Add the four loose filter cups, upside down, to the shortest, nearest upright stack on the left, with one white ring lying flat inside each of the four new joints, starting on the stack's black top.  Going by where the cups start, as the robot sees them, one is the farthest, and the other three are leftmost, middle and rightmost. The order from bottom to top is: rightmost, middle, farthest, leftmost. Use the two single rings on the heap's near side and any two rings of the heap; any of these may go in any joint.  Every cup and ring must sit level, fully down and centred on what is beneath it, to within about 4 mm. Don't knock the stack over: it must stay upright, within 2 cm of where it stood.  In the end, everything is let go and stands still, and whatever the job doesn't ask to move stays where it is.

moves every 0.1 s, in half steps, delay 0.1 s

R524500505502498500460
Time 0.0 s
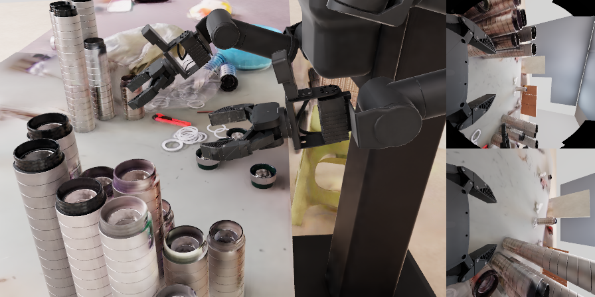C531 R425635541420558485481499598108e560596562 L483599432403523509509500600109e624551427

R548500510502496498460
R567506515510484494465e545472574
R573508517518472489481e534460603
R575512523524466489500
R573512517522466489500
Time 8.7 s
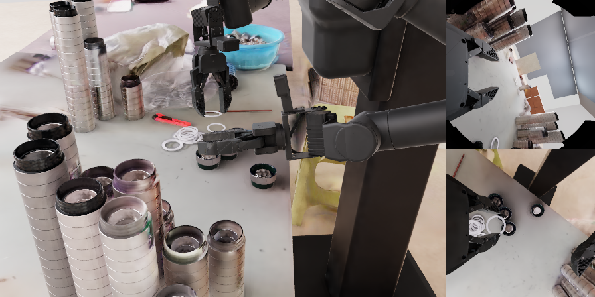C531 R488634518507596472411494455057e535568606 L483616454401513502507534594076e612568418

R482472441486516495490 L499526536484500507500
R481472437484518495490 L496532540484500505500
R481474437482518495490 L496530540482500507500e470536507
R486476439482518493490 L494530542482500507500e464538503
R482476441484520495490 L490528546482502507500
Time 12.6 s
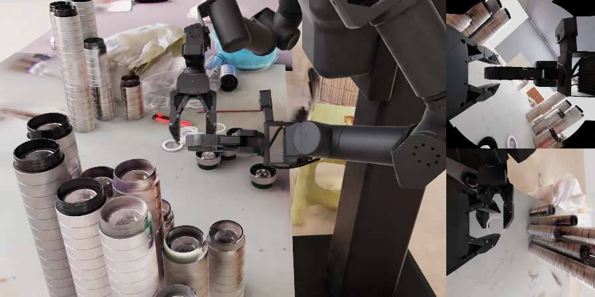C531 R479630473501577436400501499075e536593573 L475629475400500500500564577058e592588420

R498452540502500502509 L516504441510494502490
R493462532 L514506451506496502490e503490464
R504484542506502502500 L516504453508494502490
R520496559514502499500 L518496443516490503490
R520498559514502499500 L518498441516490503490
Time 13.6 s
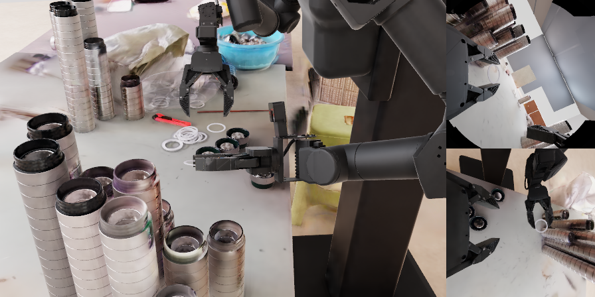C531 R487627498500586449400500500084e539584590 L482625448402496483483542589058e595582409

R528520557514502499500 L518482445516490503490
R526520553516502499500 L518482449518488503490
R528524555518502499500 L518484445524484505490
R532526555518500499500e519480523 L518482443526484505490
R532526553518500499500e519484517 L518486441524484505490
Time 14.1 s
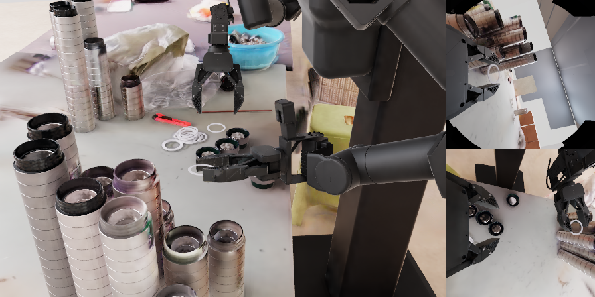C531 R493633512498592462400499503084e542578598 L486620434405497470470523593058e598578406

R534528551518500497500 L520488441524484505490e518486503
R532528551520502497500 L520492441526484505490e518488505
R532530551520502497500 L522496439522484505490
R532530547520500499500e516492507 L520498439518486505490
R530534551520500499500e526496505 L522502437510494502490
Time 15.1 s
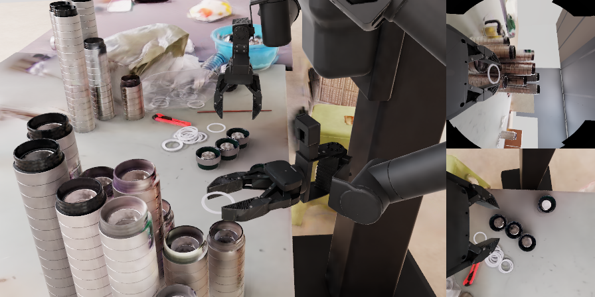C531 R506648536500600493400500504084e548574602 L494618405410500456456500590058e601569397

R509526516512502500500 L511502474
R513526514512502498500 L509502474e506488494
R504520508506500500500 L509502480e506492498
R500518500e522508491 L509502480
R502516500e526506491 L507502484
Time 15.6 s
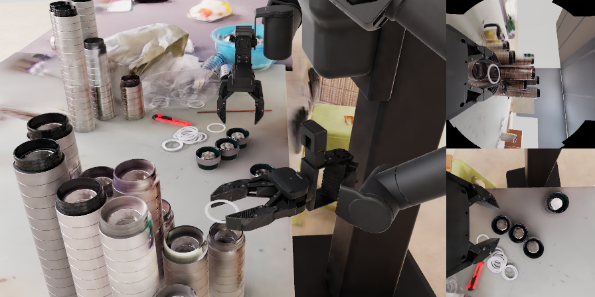C531 R507653538500600500400500504084e551577600 L495618400410500456456500590058e601567395

R502516502 L507502486
R500514502 L507502486
R500514502 L507502484
R500510502 L506502490
R502504500e516504493 L504502496
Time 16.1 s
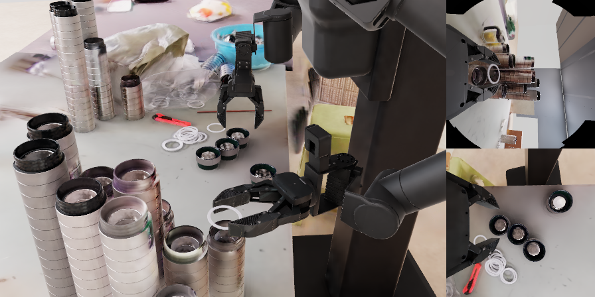C531 R508657539500600500400500505084e554578599 L496618396410500456456500590058e601566393

Re514506493
hold
hold
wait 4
R498508500 L500506510496500490490
R498514500 L501512520493500478490
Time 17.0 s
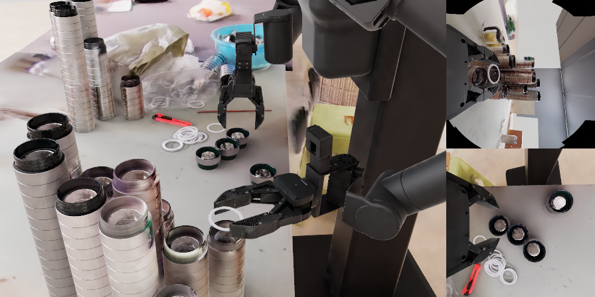C531 R508657539500600500400500505084e556578598 L497619397410502456456503590058e601565393

R500510500 L501504516497500486490
R500512500 L500506506
R500518500 L500514500
R502518500e518508489 L500516500
R502510500e516506489 L498508502
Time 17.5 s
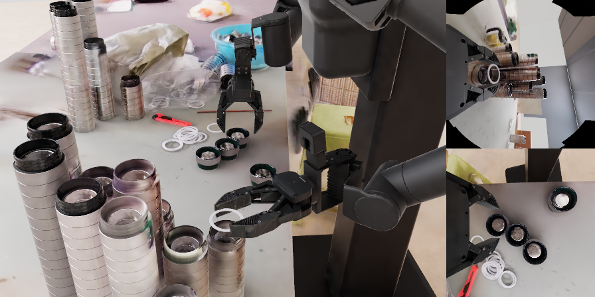C531 R507661539500600500400500504084e557579597 L497622398411507456456507590058e602564392

R502510500 L498508502
R500512500 L498510502
R502514500 L498514502
R502514500 L498512502
R502508500 L498506502
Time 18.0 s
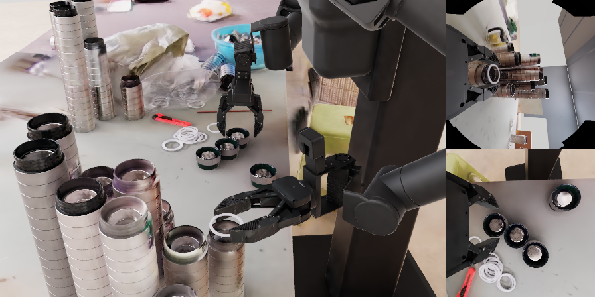C531 R508664539500600500400500505084e559580596 L497624398411507456456507590058e602566393

hold
hold
hold
hold
R500500500500500500477 L500500500500500500514
R500500500500500500477 L500500500500500500511
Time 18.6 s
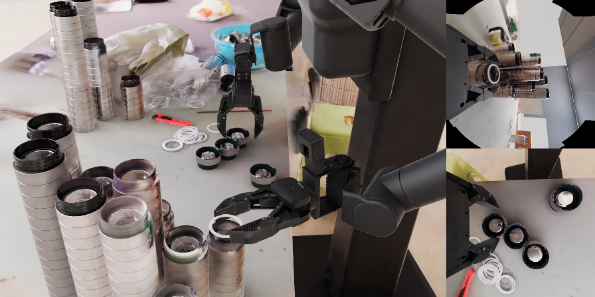C531 R508664539500600500400500505080e559580595 L497625399411507456456506590059e601566394

R500500500500500500482 L500500500500500500509
R500500500500500500493
R500500500500500500493
R500500500500500500493
R502470504 L527500513500500500515
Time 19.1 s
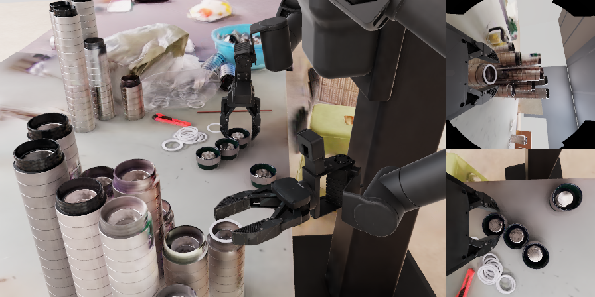C531 R508664539500600500400500505068e559579596 L497625399411507456456506590068e602566394

R502442508 L555500528500500500515
R500446506 L557506526500498496512
R492448490486500501490 L532506539512502500505
R485440477474500501490 L512502560524506505500
R479448487480500505490 L508502552520506505500
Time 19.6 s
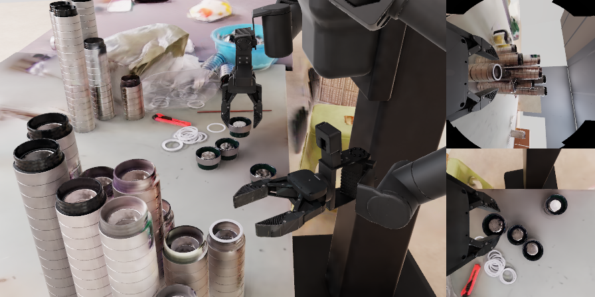C531 R507651537501600490400501505068e558575600 L505624408410509458458498591082e605565398

R477464475476500503490 L490502548520504505500
R472470455468500501490 L472500557526506507500
R471474473478502505490e530496497 L476498545520504505500
R473480469478502503490e534504489 L476498543520506505500
R472480451468502499490 L468500553526508507500
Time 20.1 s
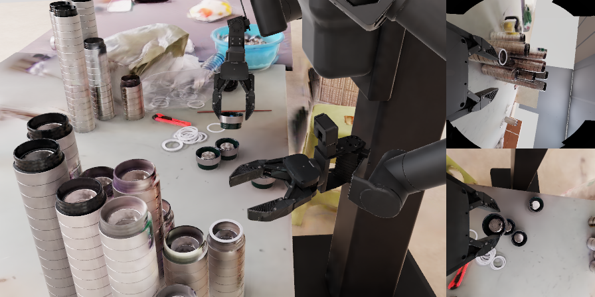C531 R502644527500595468400501504068e563571602 L501625420407513465463480590082e604570402

R471484471478502503490 L476496541520504507500e497520522
R471486471478502503490 L476498541520504507500e495520522
R470482449466502501490 L470502547526506507500
R473488469478504503490 L477498535518504505500
R475490475478502503490 L481498531520504505500
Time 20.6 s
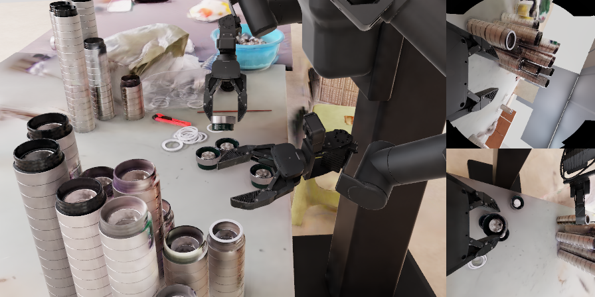C531 R495639517498584446400500505068e569575597 L494625431405513472469460586082e601575405

R474486457466500501490 L477500537528508507500
R468488459462502502490 L472498545530510509500
R471490463462502502490 L472500545530508509500
R471490463462502502490 L472500547532508509500
R471490463462502502490 L472498547532508509500
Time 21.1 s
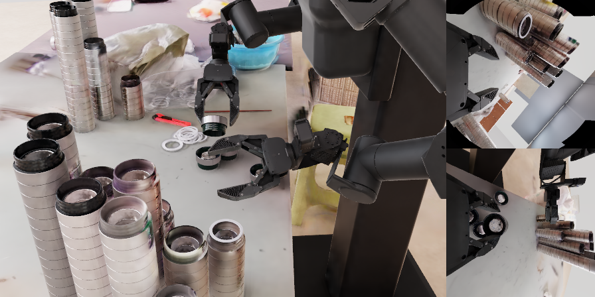C531 R490635505498561421400501504068e570580591 L488625441403513482477436573082e595580406

R470488461462502502490 L472498547532508509500e478520513
R472490461462502502490 L472500547532508509500e479520515
R476490457460500502490 L474500547532508509500
R478490455460500502490 L472498549530510509500
R476490453460500502490 L472498553530510509500
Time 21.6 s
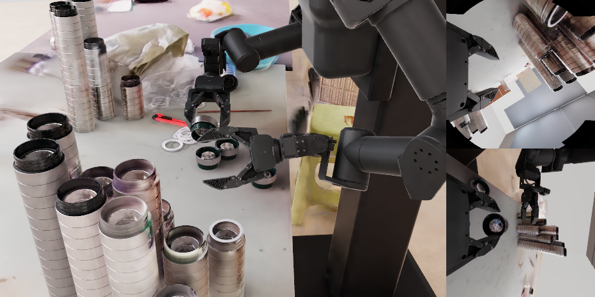C531 R484632494496530405400500504068e566588580 L481626453401510493488416553082e589586409

R476490451460500502490 L472498553532508509500
R476490449460500502490 L478498549532508509500
R478488447460500502490 L480498543532508509500
R482488451462500502490e438524444 L484498539532508509500
R486490455462500502490e432520445 L486498539532508509500e499506514
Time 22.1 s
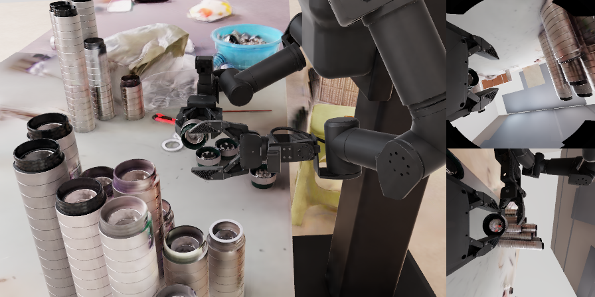C531 R479628483495493400400500505068e557596566 L476626464400503502497404526082e583590412

R492496458478498501490 L491500530518506505500e503504516
R494496458492498500490 L497502516506500502500
R497494472 L500504510
R499496478e481498515 L500504512
R499496480e479496523 L501504516
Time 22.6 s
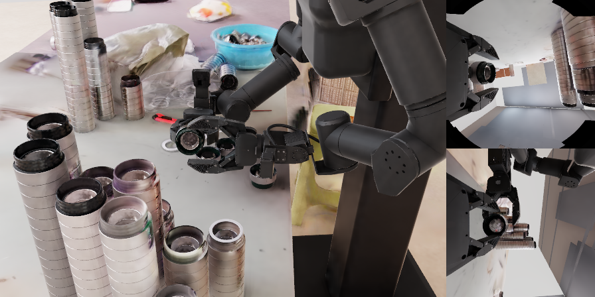C531 R477627475494482402400501506068e550598559 L475626470400500504500402518082e583591416

R505500484 L501502516
R503498484 L500502510
R501496486 L500502506
R499496482e484498509 L500502504
R499498486e482496513
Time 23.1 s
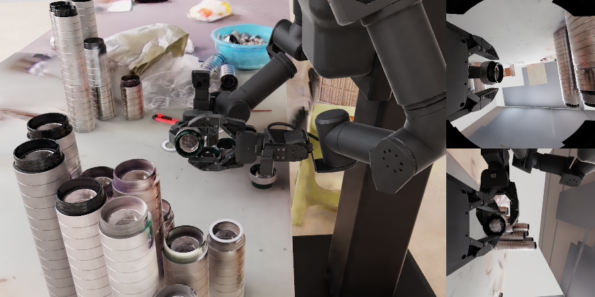C531 R477626471495483402400501505068e547598562 L475626472400500504501402518082e583592418

R504500496
hold
hold
hold
hold
L500502500500500500479
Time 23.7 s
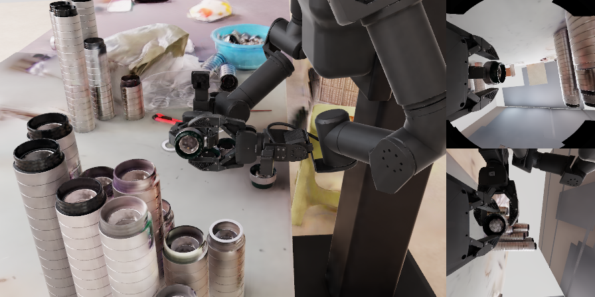C531 R478626470496483402400500504068e546597563 L475627472400500504500402518082e583592418

L502502500500500500479
L502502500500500500483
L502500500500500500493
L502500500500500500494
L500498500500500500494
R500502500500500500516 L500498500500500500504
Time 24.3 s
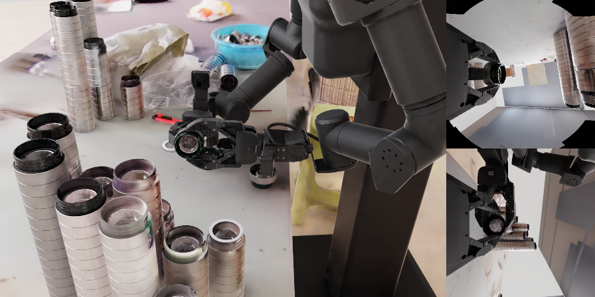C531 R478626470496483402400500504068e546597564 L475627472400500504500402518068e583592418

R500502502500500500516 L502500500
R501506530502500500514 L501498474496500500500
R502510560506500500506 L500496448490498498500
R500512560508500498500e502486548 L498496448488496496500
R506514558516500497500e511476568 L502496452478492495500
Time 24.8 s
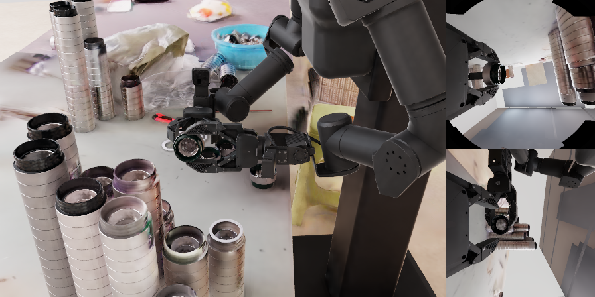C531 R478628479496486401400500504083e547595570 L475626465400502503499403523068e583590414

R512516562526500499500 L508498446468490493500
R515518571532500499500 L514502439464488491500
R515516573532500499500 L518502439462488492500
R515516571530500499500 L520500439462488492500
R515516571530500499500 L520498437462488492500
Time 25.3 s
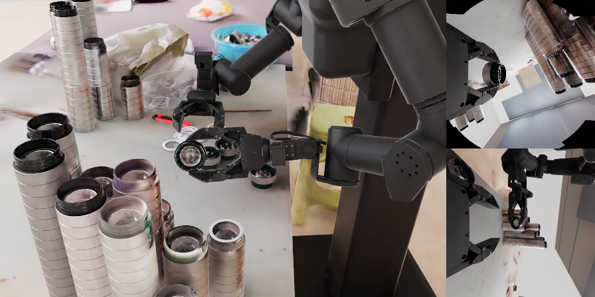C531 R480632495495512401400500505083e551585590 L478625452401507491490415552068e587587410

R517518571532500497500 L520498443464488491500e538478496
R515518573532500497500 L520500447464488491500e540478502
R517518573532498499500 L520500451462486490500
R515518571532498499500 L516498455462488490500
R515518571530500499500 L514496457464488491500
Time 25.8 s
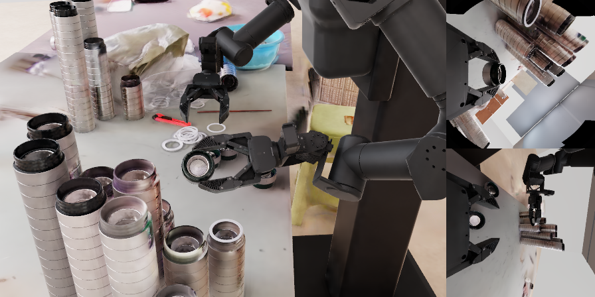C531 R483636513496539408400500505083e552569606 L482623440403509479478439576068e594583409

R517518571530500499500 L514496457464486491500
R517520565532500497500 L516498457464486491500
R514518559532500497500 L516498457462488492500
R514514551532498499500 L516498457462488492500
R514514547532498499500e483438525 L514498457464486491500
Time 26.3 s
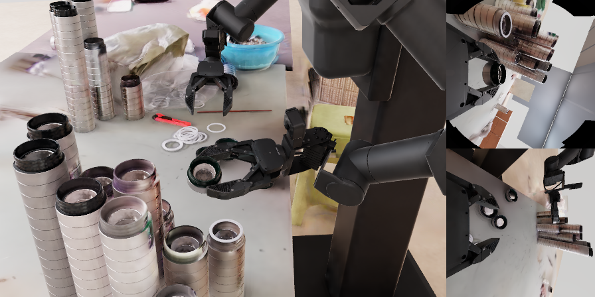C531 R485641529496563422400500506083e549551616 L486622431406506466466469589068e599579411

R514514545530498497500e479440519 L514498457464486491500e523488517
R514514545530500497500 L514498457462488492500e521488517
R512516552534500499500 L518500449468488493500
R516518553538498496500 L518502445476490495500
R522524555540498494500e492476502 L516502445486494497500
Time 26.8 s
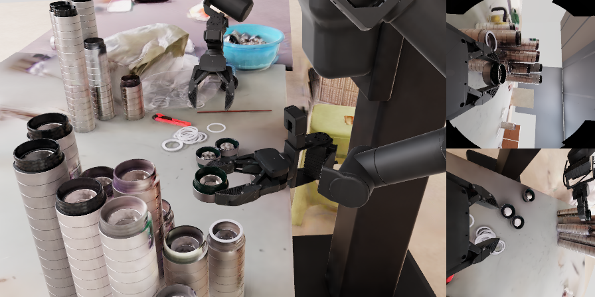C531 R487645543497583445400500506083e541535621 L490621420410500456456497590068e603576412

R520524553538498496500 L516502443494498496500
R516522553536500499500 L516502445
R510524558538500498500 L514500451
R512528552538500496500e367434473 L512500457
R514530547540496496500 L513500463
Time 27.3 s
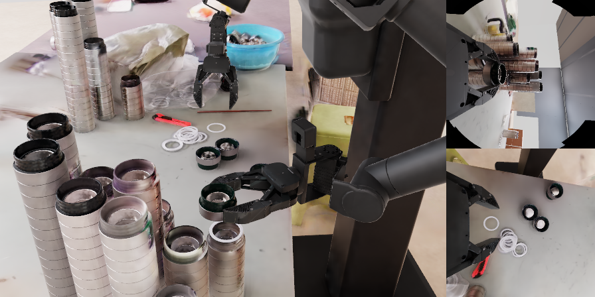C531 R490651557497597476400499508083e529528619 L493622408410500455455500590068e604573406

R513520526524494497500 L507500478
R514522511520496495500 L505502482
R509528514524500497500 L505500482
R504526506522496499500 L505502482
R508524502512498498500 L505500482
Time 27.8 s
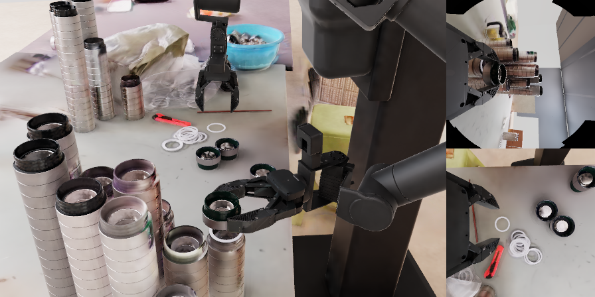C531 R491657563499600499400499505083e508524611 L495622403410500456456500590068e604571403

R504520500 L505500482
R502518502 L505500484
R502516500 L503502486
R502516500 L503502486
R500516500 L503500486
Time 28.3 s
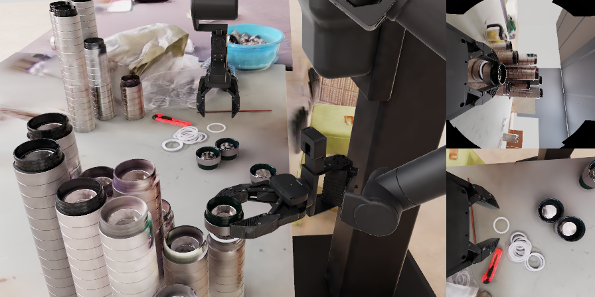C531 R492661563500600501400500505083e503527607 L496622400410500456456500590068e604570402

R502512500 L504500488
R502506500 L502500492
L502500496
hold
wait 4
R500506498500500500485 L502506500
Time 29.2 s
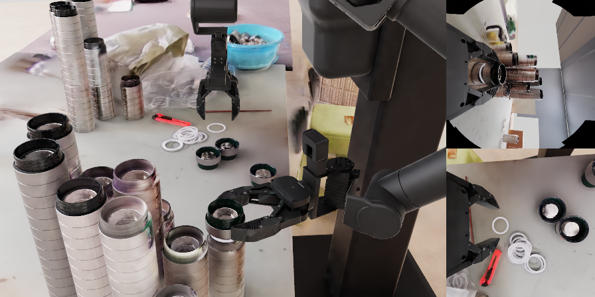C531 R492663563500600500400500505083e502529606 L496622399410500456456501590068e604569401

R498510498500500500485 L502510500
R500516500500500500488 L500518502
R500518500 L498520502
R502518500 L498520502
R502510500 L498510502
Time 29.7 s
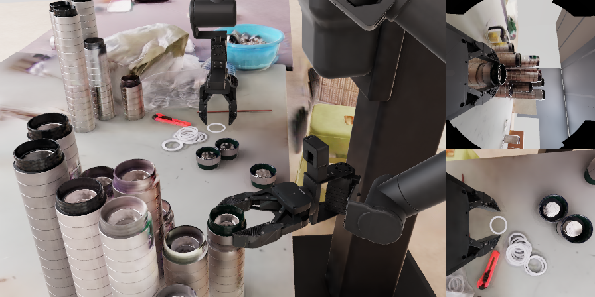C531 R491666562500600500400500505069e500531605 L497626398410500455455501590068e603571402

R502508502 L498510504
R500512500 L498512504
R500514500 L496516504
R502514500 L496514502
R502508500 L498510502
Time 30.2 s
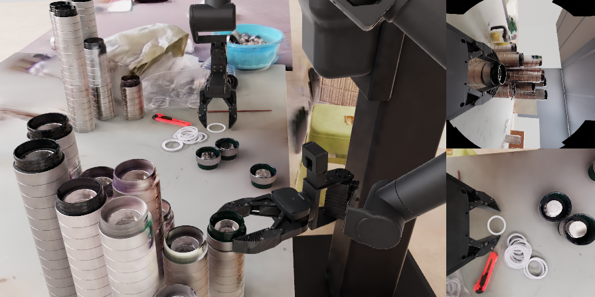C531 R491669562500600500400500505069e499532604 L497629398410500455455501590068e602573403

L498504502
L498502502
hold
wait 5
R500500502500500500481 L500502502500500500514
R500500502500500500481 L500500502500500500508
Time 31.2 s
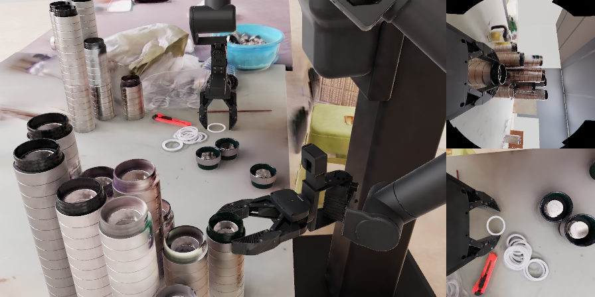C531 R492669562500600500400500505065e499533604 L496629399411500455455501589070e601574404

R500500500500500500485 L500500502500500500506
R500500500500500500493 L500500500
R500500500500500500494
R500500500500500500494
R500500500500500500504
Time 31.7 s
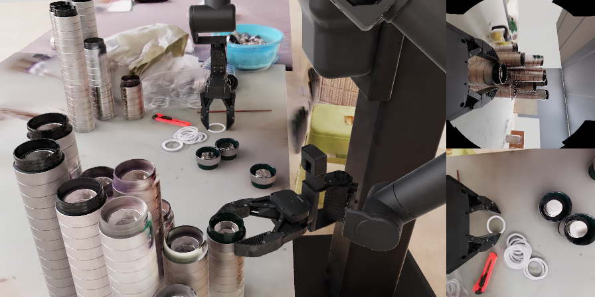C531 R491669562500600500400500505056e500531605 L496629399411500455455501589076e602574405

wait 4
R500470500 L527500513
R500440500 L553500526
R493428486496500502500 L558506542496502496500
R491428472490500502500 L546506552492504494500
R491444474492500502500 L532504543494504496500
R489456464490500502500 L514504547492504496500
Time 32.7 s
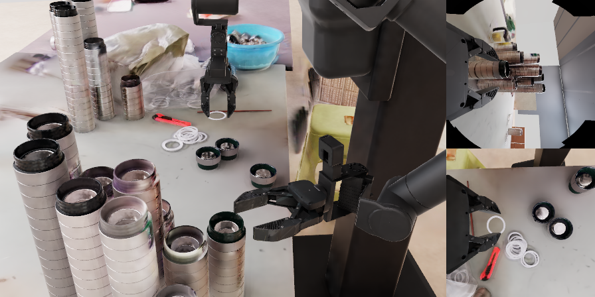C531 R491654558500600496400500505056e505525609 L506629410409499458458505591076e606572410

R490458448488500500500 L498502560488508496500
R490460448488500500500 L494500556490506496500
R488462446488500502500 L490498554490506496500
R490462442488500502500 L486498563488508498500
R490466446488500502500 L488500557490506498500
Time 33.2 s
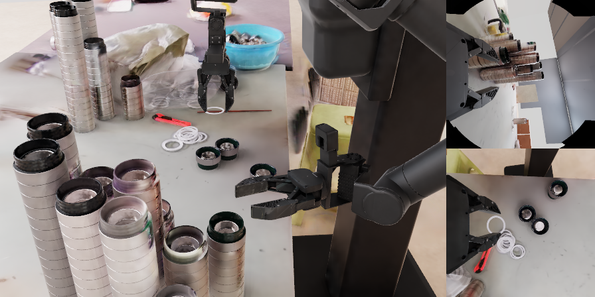C531 R490645545500599486400500506056e506522609 L505629425406497466466516593076e608573416

R488468442488498502500 L484500555490506498500
R489466436488498500500 L480498563488508496500
R490468442488498500500 L480498557490506498500e490510500
R492470442488500502500 L482498549490506498500e488510490
R491470436488500502500 L482496547488510498500
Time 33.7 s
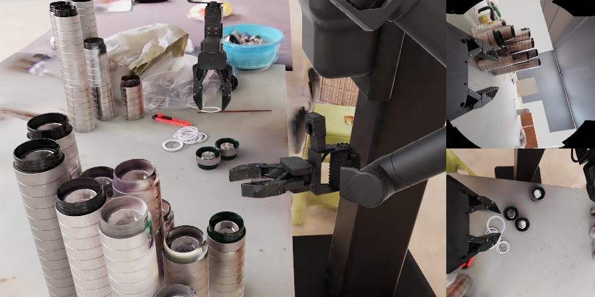C531 R488637532499597476400500506056e503520607 L500629439404496472472526592076e607576420

R492472440488498500500 L486496541490508498500
R492476444486498501500 L484498543488508496500
R494476442484500501500 L480498553484512497500e490510496
R494476438484500501500 L476496557484512497500e486512493
R492476440484498501500 L474496557484512499500
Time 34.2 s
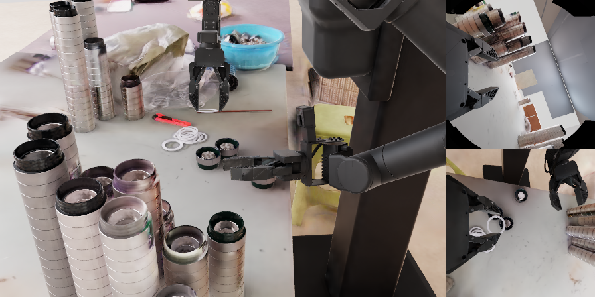C531 R486630516498593464400500505056e499520604 L496629452402496482482539590076e605578421

R492478440484498501500 L474496559484512497500
R494480442482500501500 L474498557484512497500
R494482440482500501500 L472496557484512497500e484514503
R494484440484500501500 L470496559482512497500e478518501
R493484436484500501500 L470494557482512499500
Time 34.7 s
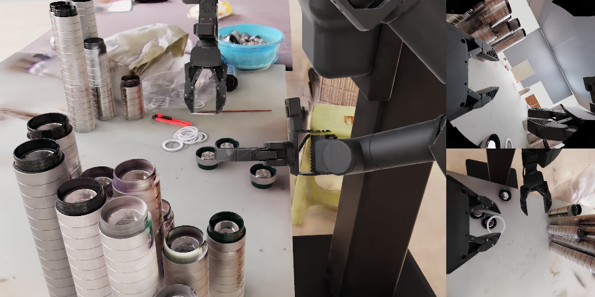C531 R484625500498586450400500505056e496521601 L489629467400498494494553584076e602581422

R495486434482500501500 L470496553484512499500
R495494436482498501500 L470496543484512497500
R496502444484498501500 L473496535486510497500e480514489
R499506468492500500500 L485496519492506498500e479512483
R501514478494500500500 L489496514
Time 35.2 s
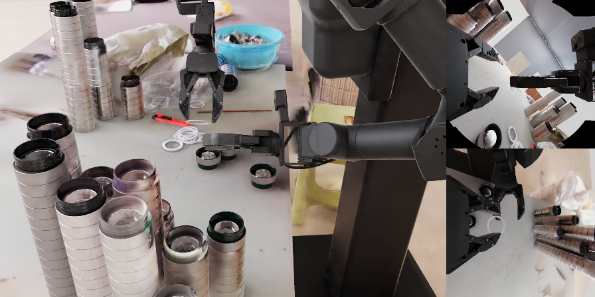C531 R482624487497579439400500504056e491525597 L483629478400500503503564577076e598584423

R499516476494500500500 L490500510
R499520480494500498500 L490500508
R501516484 L490500508
R502516488 L488500508e480512491
R502512488 L486500509e476514489
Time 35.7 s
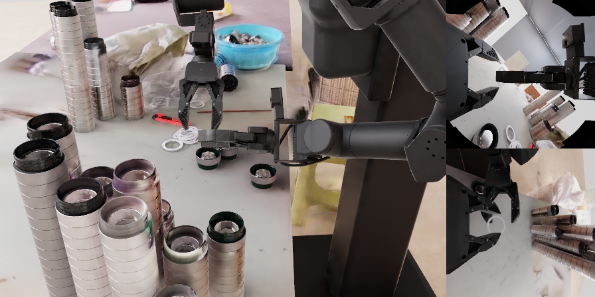C531 R482628482498577436400500504056e489529594 L481629480400501504503564577076e596586423

R500512490 L490498506
R500512490 L494498502
R500512490 L496502500
R500508492
R500504496 Le490504488
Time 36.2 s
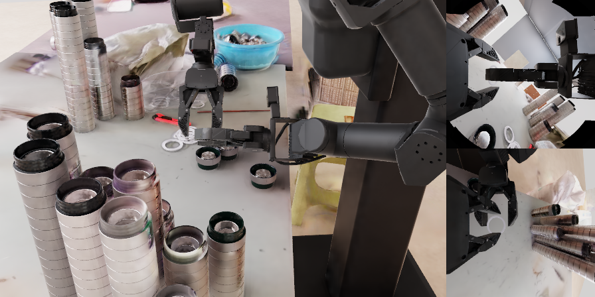C531 R482630480498577436400501504056e487531591 L479628481400500504503564577076e593587422

Le490504488
hold
hold
hold
hold
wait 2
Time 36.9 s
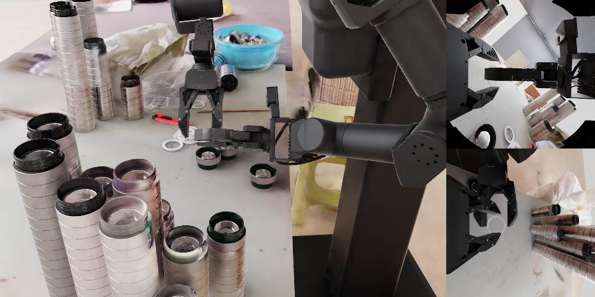C531 R482630480498577436400501504056e487531591 L479629481400500504503564577076e592588421

hold
hold
L500500502498500500474
L500500502498500500474
L498500502500500500479
L498500502500500500492
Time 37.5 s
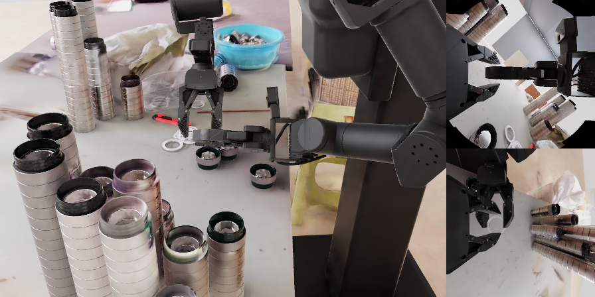C531 R482630479497576435400500504056e487531591 L479629481400500504503564577056e592588421

L498500502500500500495
L500500500500500500495
R502500502502500500528 L500498500500500500495
R502500502502500500528 L500500500500500500505
R503478516500500500523 L507502470504496502500
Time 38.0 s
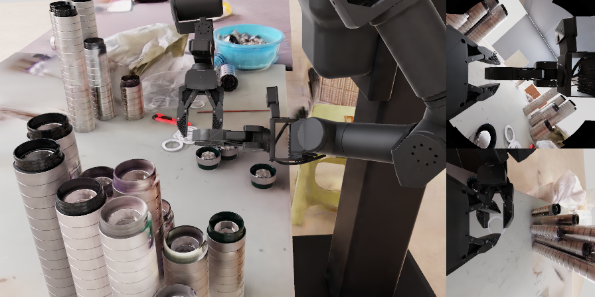C531 R482630480498577436400500504075e488530592 L479628481400500504503564577056e592588420

R499460532500500500509 L514506441510494502500
R495462530 L516510443506494500500
R502480538506502502500 L516502443510492502500
R514492551514504499500 L515494435518488503500e505486470
R514496547514504499500 L513498435514488503500
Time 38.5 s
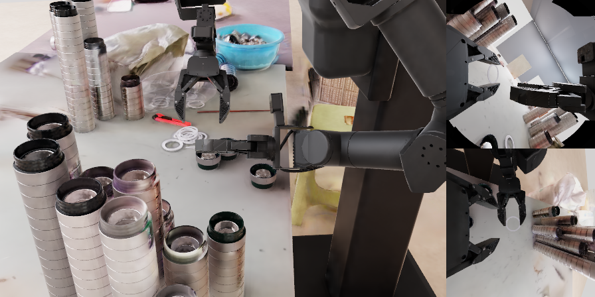C531 R484625489498580440400501505084e492526597 L482628467400498496495555583056e593585415

R510500538512502500500 L512488441514490503500
R512510540514504499500 L513482435518488501500
R511510536512504500500 L514482439516488501500
R513512531512502500500 L514478441516488503500
R513516531514502499500 L513474435516488503500
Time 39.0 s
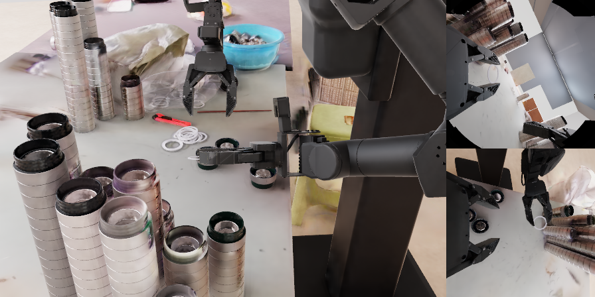C531 R487627498497586449400501508084e494523599 L484623452401496485485541590056e595581408

R513514526514502499500 L512476441514490503500
R515516529516502497500 L512476445518488503500
R517522535518504497500 L512476441522484503500
R518526539520504499500 L512476439524482505500e520482499
R520528539520502499500 L512478439524482505500e520484503
